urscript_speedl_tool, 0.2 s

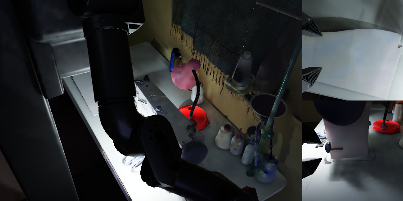R 113 900 531, -32 61 72, 28 79 -55, 29. L -323 919 1246, 31 91 -26, -65 1 -76, 62. Camera 1006, 0 69 73, 100 0 0

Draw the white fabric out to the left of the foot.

halt
